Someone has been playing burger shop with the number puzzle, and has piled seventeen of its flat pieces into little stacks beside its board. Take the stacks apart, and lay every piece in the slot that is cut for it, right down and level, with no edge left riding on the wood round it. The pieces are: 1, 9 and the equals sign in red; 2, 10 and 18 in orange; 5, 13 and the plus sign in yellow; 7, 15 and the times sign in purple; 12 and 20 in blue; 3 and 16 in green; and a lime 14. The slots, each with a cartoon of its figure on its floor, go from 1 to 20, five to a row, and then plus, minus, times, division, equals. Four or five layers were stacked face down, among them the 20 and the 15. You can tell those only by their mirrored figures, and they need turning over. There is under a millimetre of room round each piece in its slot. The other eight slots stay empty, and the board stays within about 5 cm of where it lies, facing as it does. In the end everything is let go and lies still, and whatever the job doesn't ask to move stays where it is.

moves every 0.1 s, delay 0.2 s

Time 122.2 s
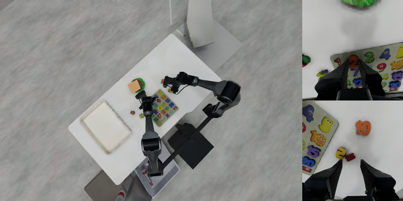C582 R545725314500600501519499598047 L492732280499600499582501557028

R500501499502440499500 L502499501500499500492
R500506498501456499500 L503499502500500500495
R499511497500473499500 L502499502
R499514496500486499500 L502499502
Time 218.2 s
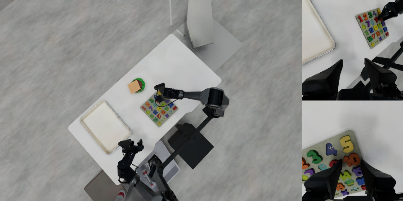C582 R524731292500600500595500531047 L473705215521589540591467526060

R499484500500495502500
R507478502499489504512
R515477504498484506512
R528480506498483506506
R536484509498484507500
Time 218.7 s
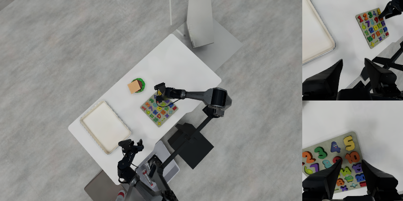C582 R524726292496600500592504538055 L473705215521589540591467526060

R531488509499487507500
R531488509499487507500
R533488509499486508500
R525491507500489506500
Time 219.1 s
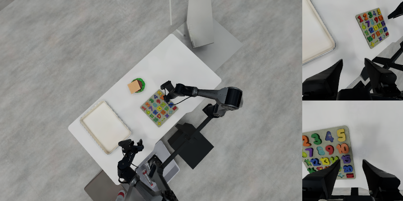C582 R535720293489599496584511553058 L473705215521589540591467526060

R524491507500488507500
R526489507500487508500
R530488508501485510500
R531488508501485510500
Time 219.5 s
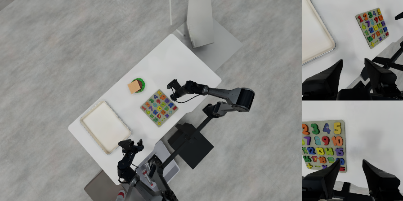C582 R545717295483598493575517564058 L473705215521589540591467526060

R530489507502486510500
R531490507502487509500
R532490507501487508500
R531490506500488507500
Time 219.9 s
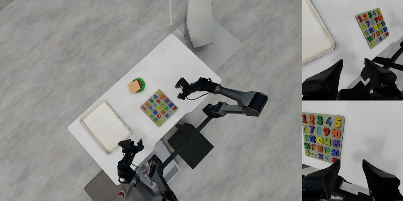C582 R556712297473596492561524575058 L473705215521589540591467526060

R521493502499491505500
R517494500499492505500
R516494500500493506500
R516494501500494506500
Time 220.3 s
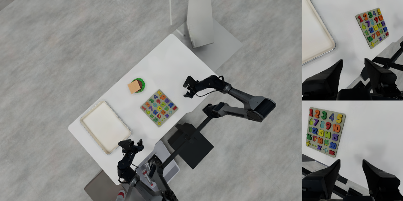C582 R565709299467594489550527582058 L473705215521589540591467526060

R513495499500494505500
R510495499500495504500
R508495499500496504500
R508495499500496504500
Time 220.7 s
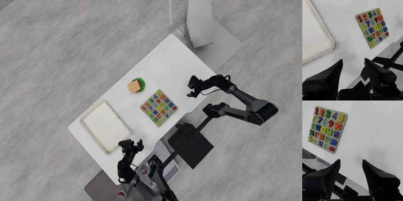C582 R570707300462592489544529585058 L473705215521589540591467526060

R508495498500496504500
R507496498500496505500
R505497498499497504500
R502498498499498502500
